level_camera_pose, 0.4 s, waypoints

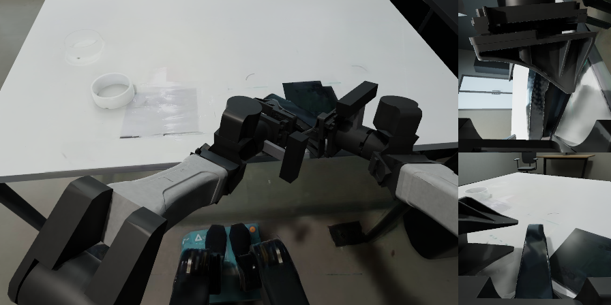R 191 510 429, -64 30 70, 74 3 67, 34. L 107 469 458, 68 26 68, -5 95 -31, 50. Camera 521, 3 80 59, 100 -3 0
R548628357436530570574503567034 L527617364568526568495595469050

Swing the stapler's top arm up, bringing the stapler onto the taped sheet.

R536618358431524568571501571000 L527617364568526568494595469051
